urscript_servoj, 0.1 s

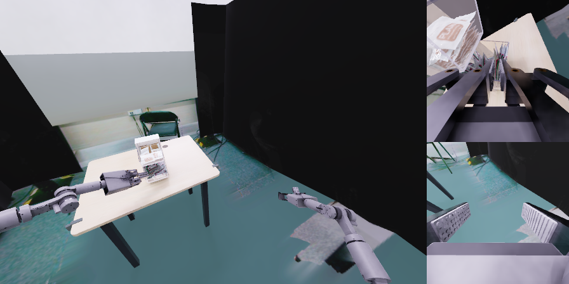R joints -98 96 112 -99 25 44 -13, 609 -434 -32, 75 0 -66, 1 -100 1, 81. L joints 73 54 -55 -89 -46 10 25, 629 382 116, 72 -52 -46, -70 -51 -50, 8. Torso joints 51. Base. Camera 49 -3 705, 84 0 -54, 0 -100 -1
servoj([-1.7083, 1.6722, 1.9473, -1.7296, 0.4408, 0.7708, -0.2201]) # right
rq_move(0) # right
servoj([1.2677, 0.9476, -0.9548, -1.5476, -0.7957, 0.1759, 0.4426]) # left
rq_move(229) # left
set_torso([0.051])
set_base([0.000, 0.000, 0.0000])

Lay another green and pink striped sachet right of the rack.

servoj([1.2336, 0.8873, -0.8471, -1.5152, -0.8728, 0.0605, 0.4700]) # left
rq_move(220) # left
set_base([0.000, 0.000, 0.0001])
